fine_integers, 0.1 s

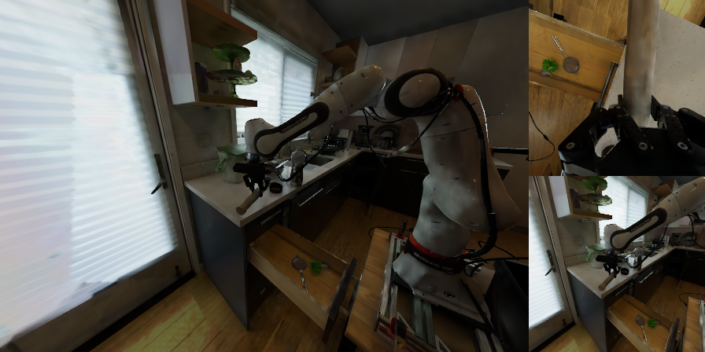R 625 199 69, 1 -5 -100, 95 32 -1, 41. Camera 159 659 413, 63 -69 -36, -74 -68 1
62469,19911,6874,18120,25228,-555,4117

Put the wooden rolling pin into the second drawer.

61398,19619,7787,17398,25640,-808,145
